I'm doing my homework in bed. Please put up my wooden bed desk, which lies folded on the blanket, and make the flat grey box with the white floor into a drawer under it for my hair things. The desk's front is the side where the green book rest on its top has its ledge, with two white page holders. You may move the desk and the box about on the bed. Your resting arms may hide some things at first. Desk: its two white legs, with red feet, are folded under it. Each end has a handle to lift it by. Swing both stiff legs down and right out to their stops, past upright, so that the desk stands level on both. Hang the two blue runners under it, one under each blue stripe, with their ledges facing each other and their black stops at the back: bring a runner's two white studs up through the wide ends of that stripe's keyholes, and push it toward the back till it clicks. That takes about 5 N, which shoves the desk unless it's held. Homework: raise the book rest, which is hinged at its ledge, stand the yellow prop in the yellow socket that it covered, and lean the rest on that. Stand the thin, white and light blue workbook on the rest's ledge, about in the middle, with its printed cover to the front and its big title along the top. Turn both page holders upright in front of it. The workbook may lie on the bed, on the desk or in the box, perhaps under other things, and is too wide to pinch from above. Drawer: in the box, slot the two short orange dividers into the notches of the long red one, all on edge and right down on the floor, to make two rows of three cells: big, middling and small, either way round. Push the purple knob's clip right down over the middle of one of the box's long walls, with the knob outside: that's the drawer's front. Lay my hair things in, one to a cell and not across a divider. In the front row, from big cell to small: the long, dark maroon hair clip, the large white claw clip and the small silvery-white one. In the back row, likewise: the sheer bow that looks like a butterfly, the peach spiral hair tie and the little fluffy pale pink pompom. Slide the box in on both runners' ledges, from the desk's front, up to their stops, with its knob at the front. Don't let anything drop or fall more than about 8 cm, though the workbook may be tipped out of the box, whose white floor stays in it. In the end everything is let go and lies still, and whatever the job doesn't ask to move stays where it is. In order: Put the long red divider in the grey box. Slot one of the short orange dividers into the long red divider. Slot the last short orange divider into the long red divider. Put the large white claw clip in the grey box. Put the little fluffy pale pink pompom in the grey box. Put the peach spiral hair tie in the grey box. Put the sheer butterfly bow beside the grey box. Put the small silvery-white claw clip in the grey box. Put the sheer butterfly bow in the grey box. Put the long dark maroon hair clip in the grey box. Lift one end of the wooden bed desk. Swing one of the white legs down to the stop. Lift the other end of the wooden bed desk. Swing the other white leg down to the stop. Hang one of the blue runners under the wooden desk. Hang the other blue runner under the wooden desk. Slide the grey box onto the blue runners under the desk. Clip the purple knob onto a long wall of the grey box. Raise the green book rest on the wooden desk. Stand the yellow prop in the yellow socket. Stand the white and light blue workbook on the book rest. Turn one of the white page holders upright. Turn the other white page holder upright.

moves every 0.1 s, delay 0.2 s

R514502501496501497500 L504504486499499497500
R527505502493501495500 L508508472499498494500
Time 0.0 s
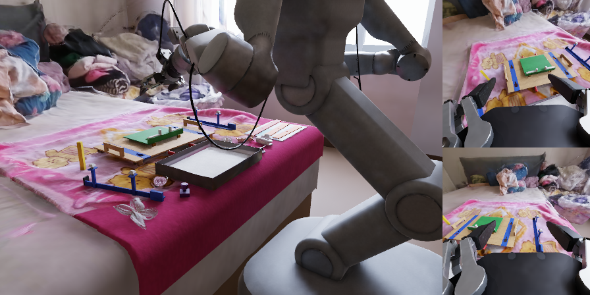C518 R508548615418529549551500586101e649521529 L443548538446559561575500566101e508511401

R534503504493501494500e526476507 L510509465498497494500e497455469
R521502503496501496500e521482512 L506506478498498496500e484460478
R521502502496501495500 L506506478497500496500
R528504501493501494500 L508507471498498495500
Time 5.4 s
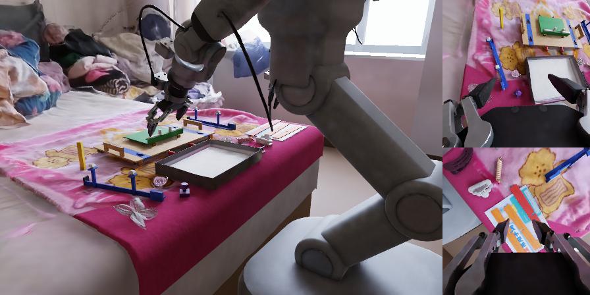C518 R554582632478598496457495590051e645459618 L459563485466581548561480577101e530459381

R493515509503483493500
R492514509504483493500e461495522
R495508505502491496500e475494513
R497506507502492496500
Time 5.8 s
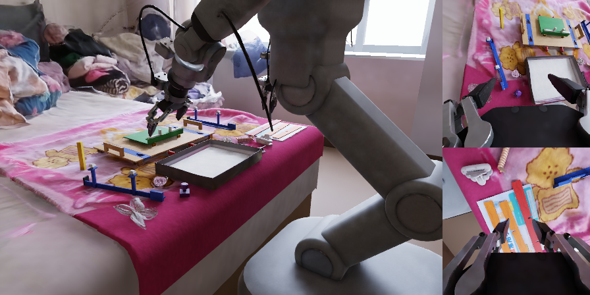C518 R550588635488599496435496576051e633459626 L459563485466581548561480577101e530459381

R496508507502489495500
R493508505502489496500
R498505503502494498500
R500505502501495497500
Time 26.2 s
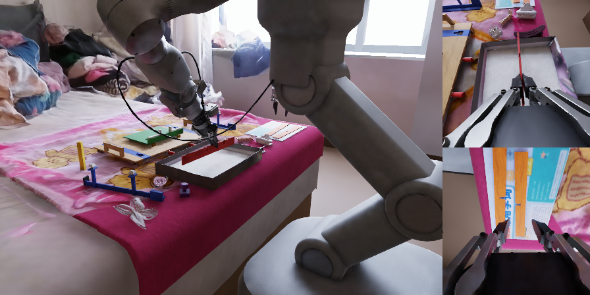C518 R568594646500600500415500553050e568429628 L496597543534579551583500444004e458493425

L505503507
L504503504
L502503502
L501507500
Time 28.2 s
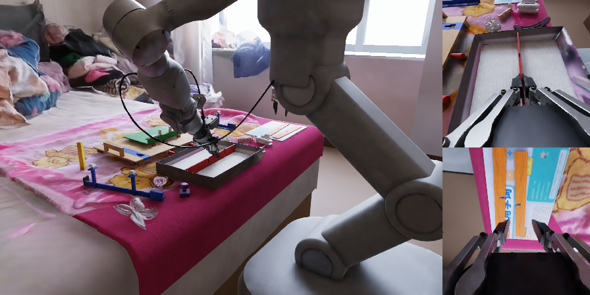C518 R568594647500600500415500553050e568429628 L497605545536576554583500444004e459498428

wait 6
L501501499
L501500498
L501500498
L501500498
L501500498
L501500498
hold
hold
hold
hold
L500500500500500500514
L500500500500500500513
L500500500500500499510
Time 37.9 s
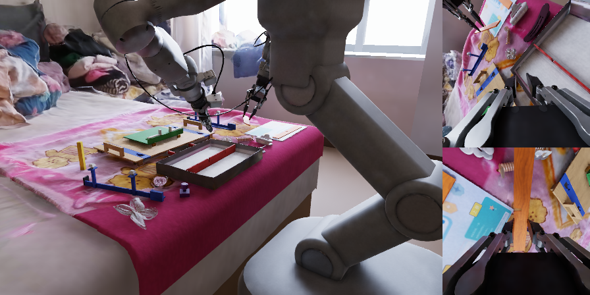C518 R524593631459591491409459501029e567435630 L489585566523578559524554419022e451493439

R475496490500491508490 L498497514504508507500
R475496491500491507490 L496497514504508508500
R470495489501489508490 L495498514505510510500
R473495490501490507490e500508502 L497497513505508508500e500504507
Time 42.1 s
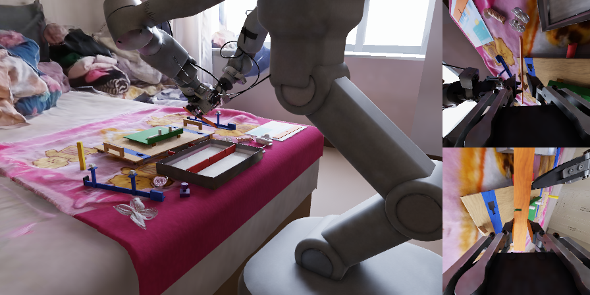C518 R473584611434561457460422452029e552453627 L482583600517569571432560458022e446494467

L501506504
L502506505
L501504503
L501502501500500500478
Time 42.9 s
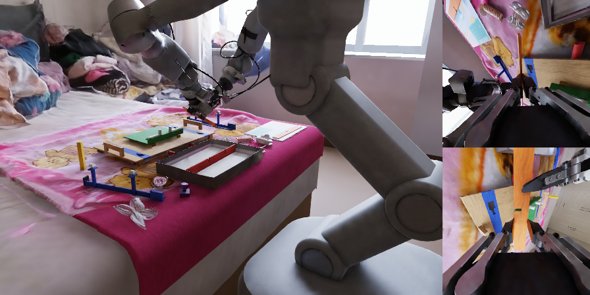C518 R473584611434561456460422452029e553453627 L482586602516569571432560457004e447496470

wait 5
R499500500500500500516
R499500500500500500516
R500500500500500500513
hold
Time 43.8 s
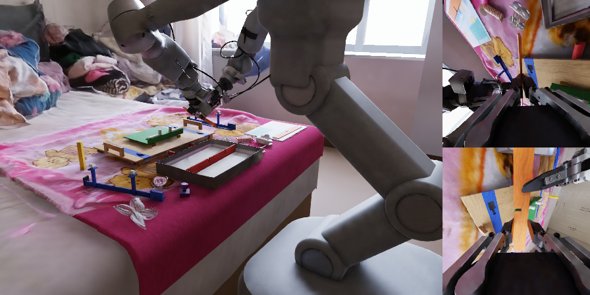C518 R473584612434561457460422452040e553453627 L482586603517569571432560458004e447496470

hold
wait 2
R510491506
R520482513
R524477518
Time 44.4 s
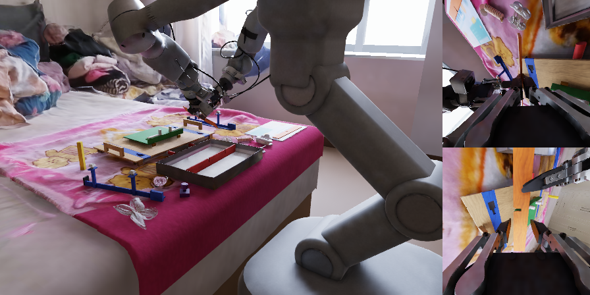C518 R474583612434561456460422452044e554452628 L482586603517569571432560458004e447496470

R514486510
R515497504499505496506 L502502484497498502497
R522503501498509493506 L504504469493496504497
R525503501498510493505 L509504465493496504497
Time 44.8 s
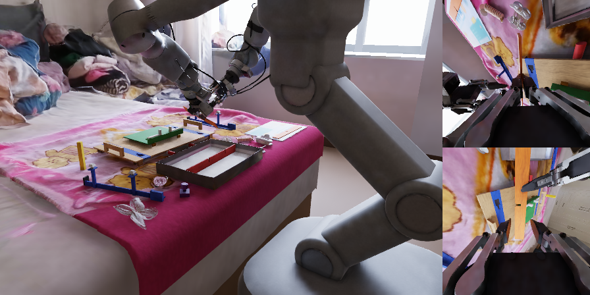C518 R481578617434562458457423453045e559446629 L481586601514570570432558455004e446496469

R525503500499509493500 L511503466494496504497
R525503500499510492500 L510504464493496504497
R524503501498510493500 L511504465493497504497
R525503500498509493500e517490503 L510503466493497504497
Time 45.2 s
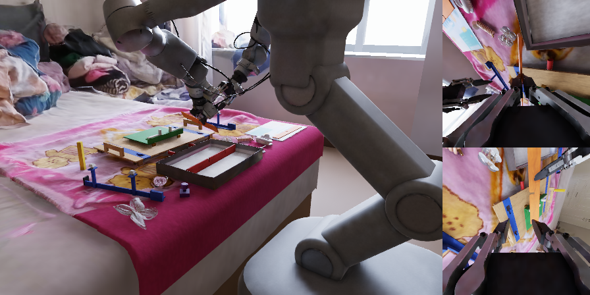C518 R491580618436569467442428462049e564441630 L483588586504578562432548445004e446494463

R526504502499510492500 L510504464493496504497
R523502501499510493500 L509504466493496504497
R523502500498510494500 L510504465493496504497
R525503501498510493500 L509504465493496505497
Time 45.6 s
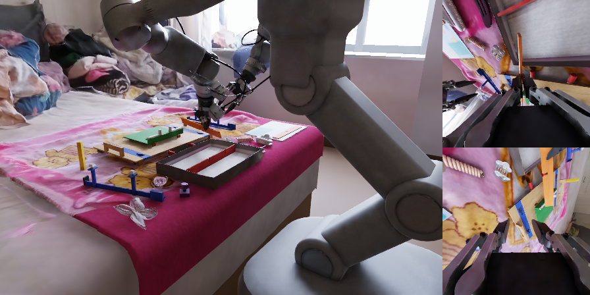C518 R501582619439576475430434472049e570437631 L486590572495584554433537436004e446494459

R525503501499510493500 L510505465493497504497
R524502501499510493500 L510504465493496504497e504506491
R526504500498510492500 L508504464493495504497e505507492
R524503501499509493500 L510504466494496503497
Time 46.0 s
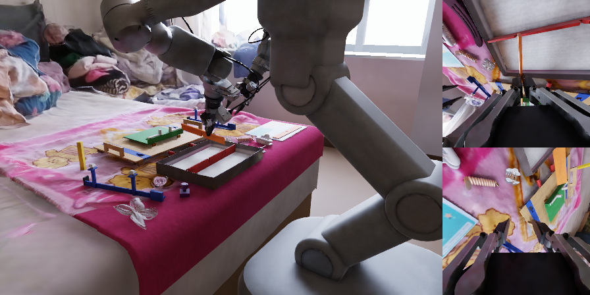C518 R511583620444581482420442485049e573433631 L487591558484588544435525428004e447495457

R524503501499509493500 L508505465493497504497
R525504501499510493500 L509505463492496504497
R524503502499510493500e514496501 L510505465493496504497
R525503501499510493500e514496501 L511504467494497504497
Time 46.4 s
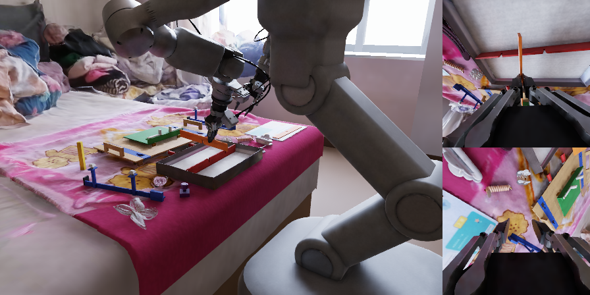C518 R522585621452587489413451497049e576430630 L489593543476591534439513422004e448497455

R523503502499510493500 L510505465493496504497
R524504500498510493500 L510505466493496504497
R528504502499512492500 L509503481496499502497e499501510
R534505502499514490500 L506502494e496496510
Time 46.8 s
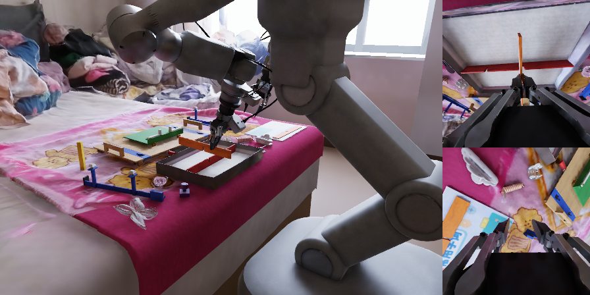C518 R532587622460591494409461511049e580429630 L491594529467591523444501417004e450500455

R521503500499508494500
R521503501499508494500
R530504503498513491500 L502500501
R522503501499508494500e510499501 L502500502
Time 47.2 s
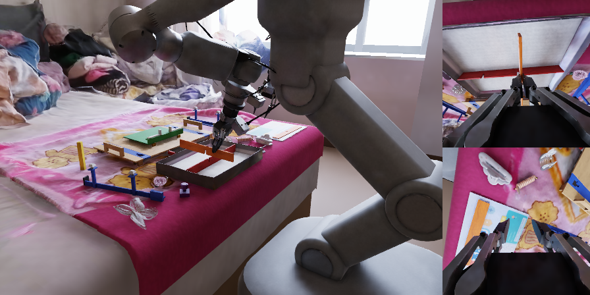C518 R543589623470595498408472526049e582427630 L493595527467592522444500417004e449500457

R521503502499508494500e510500501
R529505502498513491500 Le496495507
R520503502499508494500 Le496494507
R518502501500507495500
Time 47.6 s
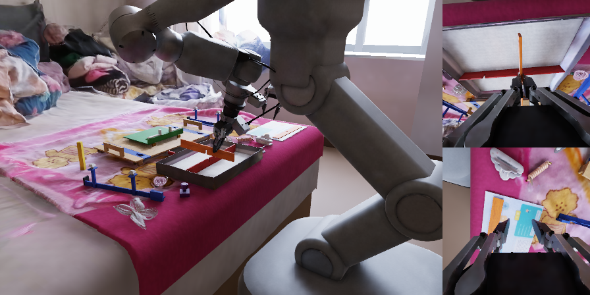C518 R554591624482598500411484542049e585427630 L493595527467592522444500417004e449500458

R522503502500510493500
R523504500499509493500
R512502501499504497500
R510502501499504497500
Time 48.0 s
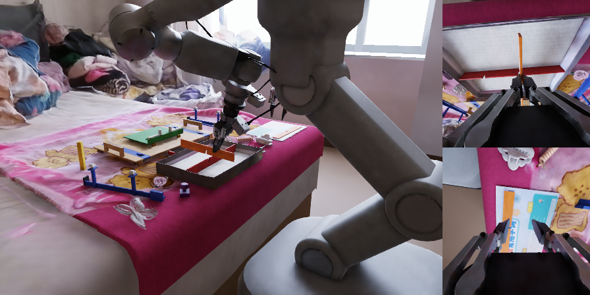C518 R562592624491600501415492552049e586427631 L493595528467592522444500417004e448499459

R512502501499505496500
R511502502500505497500e507502501
R509502502500504498500e507502501 Le497495505
R507501501500503498500 Le497495505
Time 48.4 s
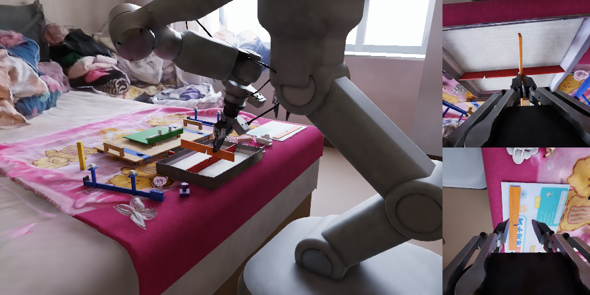C518 R567593625496600500418496557049e586428631 L493595528467592522444500417004e448498460

R507501502500503498500
R508501501500503497500
R508502501500503497500
R505501501
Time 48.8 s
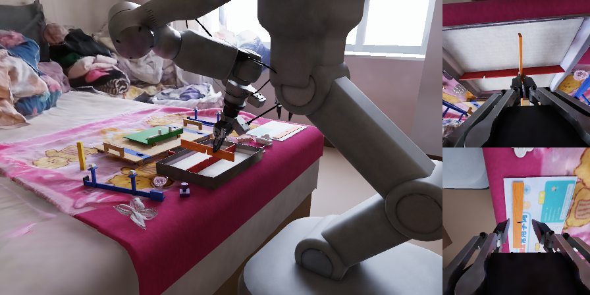C518 R570593625499600500421499561049e588428631 L493595528467592522444500417004e448498461

hold
hold
hold
hold
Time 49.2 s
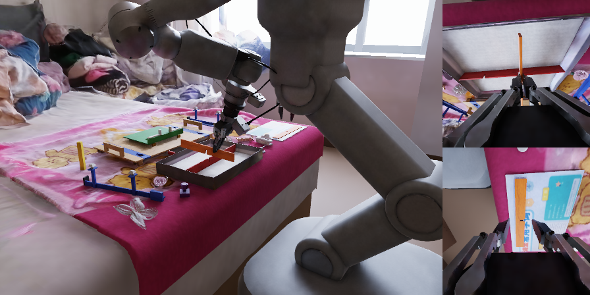C518 R571594625500600500421500562049e587428631 L493595528467592522444500417004e448498461

L501503500
L502507501
L502507500
L502505498
L505502497
L508501495
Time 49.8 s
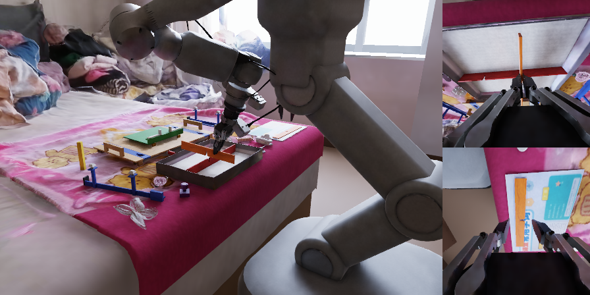C518 R571594625500600500421500562049e588428631 L493597528467592522444500417004e448499462

L506500495
L504500496
L501501499
L501503499499499499497
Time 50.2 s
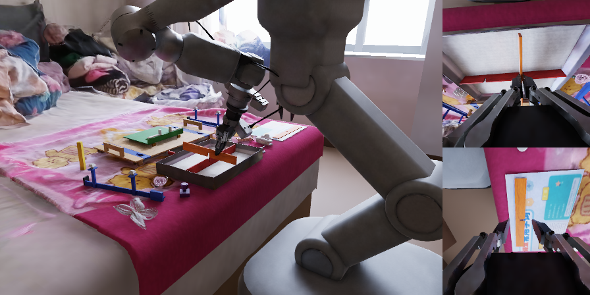C518 R571594625500600500421500562049e588428631 L495597527467592523444500417004e449500462

L501506499
L501508500499500499497
L501510499
L500510499499500498497
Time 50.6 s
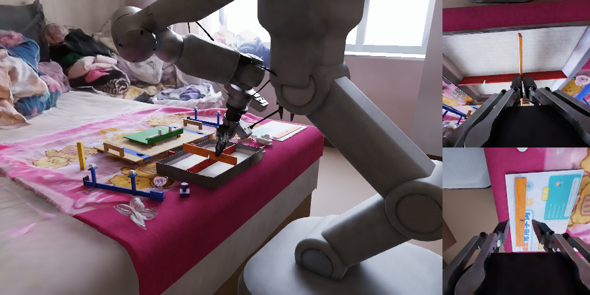C518 R571594625500600500421500562049e588428631 L495599527468592521444500417004e449500462

L500507499
L498505498
L500507498
L500507498
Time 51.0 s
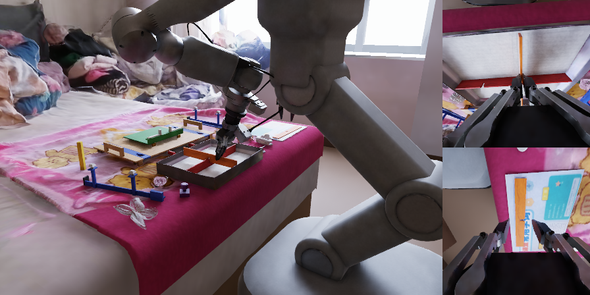C518 R571594625500600500421500562049e588428631 L495602527470593521444501417004e449501462

L500507499499500499497
L500507500
L500506500499500499497
L501504499
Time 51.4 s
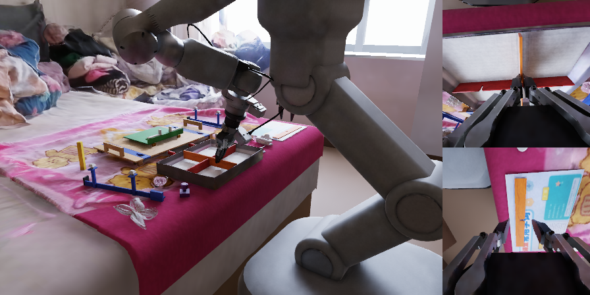C518 R571594625500600500421500562049e588428631 L495604527470593520444500417004e450501462

hold
hold
hold
hold
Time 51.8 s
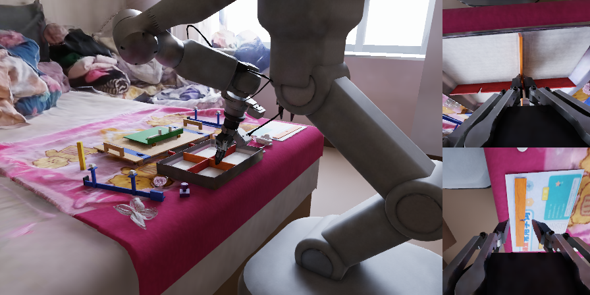C518 R571594625500600500421500562049e587429631 L495605527471594520444500417004e450501462

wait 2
R499515499 L500501499500500500514
R499530499 L500501499500500500513
R501528499 L500500499500500500510
R501520500 L500487499
